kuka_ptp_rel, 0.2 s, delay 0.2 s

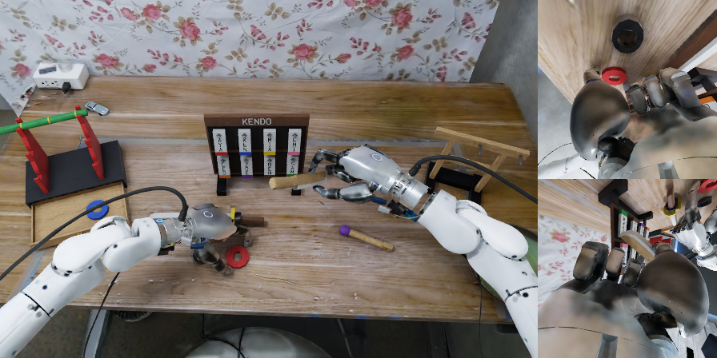R joints -52 -48 -13 -87 -25 45 0, 514 -126 185, 4 89 -45, -85 -20 -48, 24, tips 31 -142 244, 31 -176 244, 29 -143 144, 51 -138 138, 63 -148 117. L joints 49 47 33 -103 44 -21 -26, 425 48 9, -14 -22 -97, 85 -52 0, 62, tips -52 135 232, -49 208 231, -14 157 133, 6 160 130, 24 168 117. Camera 32 -28 877, 57 0 -82, -1 -100 0

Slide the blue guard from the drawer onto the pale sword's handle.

R: GRIP(5.2)
L: PTP_REL {A1 2.86, A2 2.36, A3 -4.22, A4 -6.07, A5 -2.89, A6 5.87, A7 -3.40}
L: GRIP(64.4)
